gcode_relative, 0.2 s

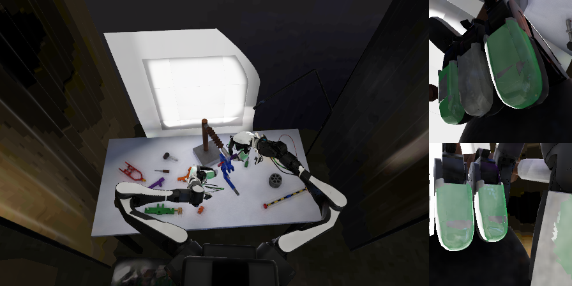R 431 -27 274, -46 77 -43, -85 -52 -2, 17, tips 45 98 72, 49 54 77, 24 79 11, 36 79 -5, 51 78 -21. L 392 65 198, 66 -74 -15, 57 62 -54, 20, tips 21 -98 66, 22 -50 69, 16 -78 7, 32 -76 -5, 50 -74 -17. Camera -192 45 1306, 56 2 -83, 3 -100 0

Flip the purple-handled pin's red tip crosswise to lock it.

T1 G91 G1 X0.0 Y0.0 Z0.0 A0.0 B0.0 C0.0 S0.0
T2 G91 G1 X11.2 Y5.5 Z11.4 A-5.9 B2.0 C5.6 S7.9
T2 M100 (thumb) 0.3 3.5 -1.0
T2 M100 (index) 0.0 -3.4 -1.2
